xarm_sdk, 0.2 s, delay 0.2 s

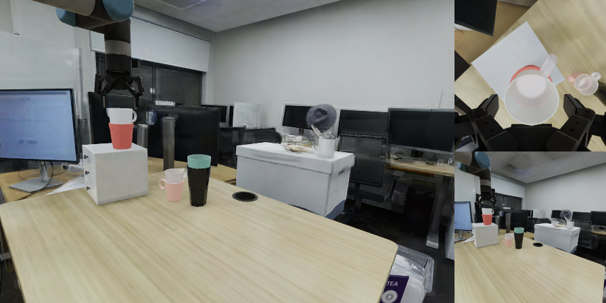R 578 153 302, 0 0 -100, 67 -74 0, 85. Camera 141 -589 329, 80 56 -20, 58 -81 5
arm.set_servo_cartesian([578.1, 152.5, 301.8, 180.0, 0.1, 42.0])
arm.set_gripper_position(847)

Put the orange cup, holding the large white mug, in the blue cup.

arm.set_servo_cartesian([578.6, 152.1, 261.5, 180.0, 0.2, 42.1])
arm.set_gripper_position(850)
